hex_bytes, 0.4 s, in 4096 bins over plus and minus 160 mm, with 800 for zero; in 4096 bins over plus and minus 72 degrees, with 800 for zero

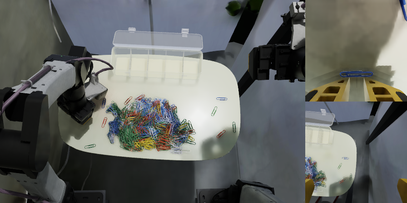R 261 552 270, -1 87 49, 100 -2 5, 94. L -218 869 241, -10 97 -20, 79 -4 -62, 14. Camera 878, 0 95 31, 100 0 0

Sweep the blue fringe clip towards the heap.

8008008008008008000008677B378A8A27F6A68DA5
